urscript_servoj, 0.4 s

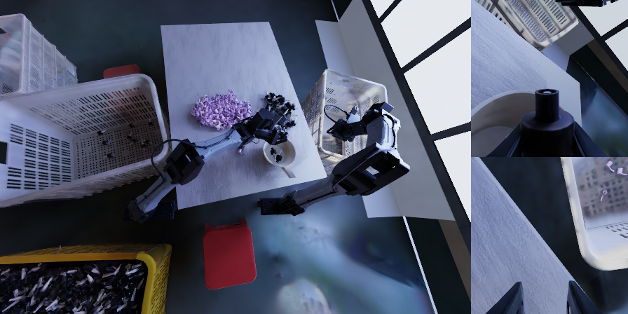R joints -42 112 94 -58 -13 -12, 346 -568 125, 33 0 -94, -45 -88 -15, 32. L joints -55 146 122 -2 34 -32, 309 -303 132, -4 -93 -36, -69 -24 69, 29. Camera 31 -11 745, 29 -10 -95, -3 -100 9
servoj([-0.7272, 1.9472, 1.6450, -1.0112, -0.2186, -0.2035]) # right
rq_move(172) # right
servoj([-0.9637, 2.5545, 2.1380, -0.0364, 0.6001, -0.5635]) # left
rq_move(179) # left

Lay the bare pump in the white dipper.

servoj([-0.6438, 1.8172, 1.5998, -1.1942, -0.3416, -0.1817]) # right
rq_move(173) # right
rq_move(255) # left
